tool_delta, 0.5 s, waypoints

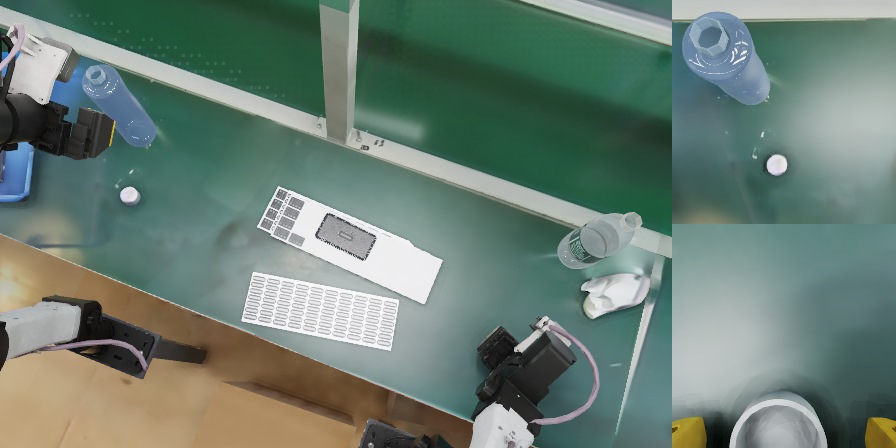R 315 1011 48, 34 87 36, 72 0 -70, 61. L -364 710 353, 18 86 48, 94 0 -35, 94. Camera 1031, 0 96 27, 100 0 0

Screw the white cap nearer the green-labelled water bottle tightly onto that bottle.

R498498502501499497499
